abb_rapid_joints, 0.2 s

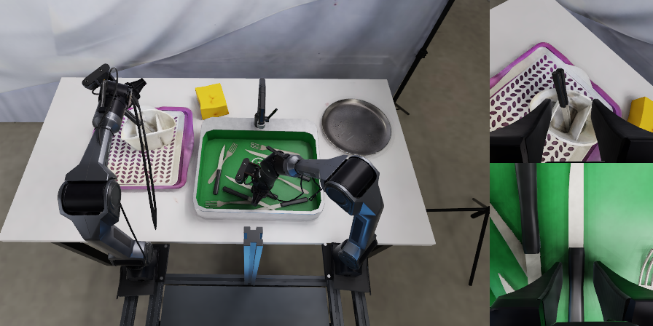R joints 52 108 -54 5 33 -24, 234 -52 21, 8 15 -99, 91 -42 1, 31. L joints -3 93 -83 22 50 -51, 433 359 261, 57 29 -77, 62 -76 17, 42. Camera -170 3 974, 47 -1 -88, -2 -100 0
T_ROB_R: MoveAbsJ [51.9,107.8,-54.2,5.5,33.0,-23.8], vmax, fine, tool0;
T_ROB_R: g_MoveTo 31.4;
T_ROB_L: MoveAbsJ [-2.7,93.4,-82.6,21.5,50.4,-50.9], vmax, fine, tool0;
T_ROB_L: g_MoveTo 42.2;

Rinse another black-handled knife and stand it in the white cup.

T_ROB_R: g_MoveTo 31.7;
T_ROB_L: MoveAbsJ [-2.7,93.2,-83.7,20.4,51.5,-49.9], vmax, fine, tool0;
